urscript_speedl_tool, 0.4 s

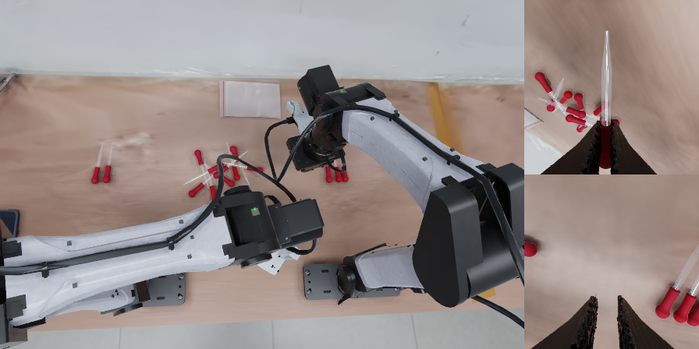R 148 657 255, -8 100 1, 94 7 33, 19. L 5 607 115, -7 95 30, -56 21 -80, 9. Camera 717, 8 94 32, 100 -9 0

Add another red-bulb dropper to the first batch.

speedl(in_tool([0.041, -0.105, -0.050, 0.16, 0.11, -0.50]), a=5) # right
rq_move(208) # right
speedl(in_tool([0.011, 0.073, -0.093, 0.31, -0.02, -0.48]), a=5) # left
rq_move(248) # left
